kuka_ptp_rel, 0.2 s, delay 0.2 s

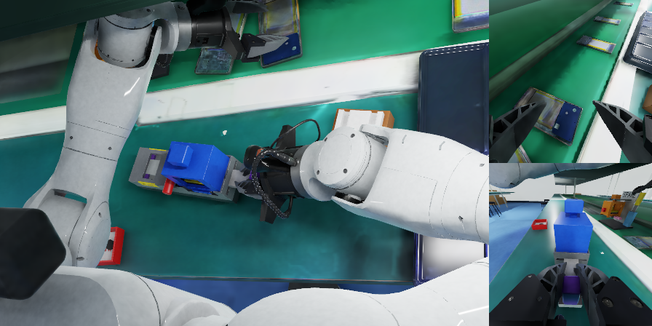R joints -46 -46 0 -105 41 2 13, 295 103 50, 10 91 -41, 99 -11 1, 18. L joints 59 -70 -70 -78 13 42 -59, 561 89 82, 42 -56 -71, -81 -58 -2, 78. Camera 19 -339 817, 32 48 -82, 17 -88 -45

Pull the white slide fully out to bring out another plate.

R: GRIP(0.0)
L: PTP_REL {A1 0.66, A2 2.31, A3 0.70, A4 -2.18, A5 -1.95, A6 -0.41, A7 0.92}
L: GRIP(78.7)
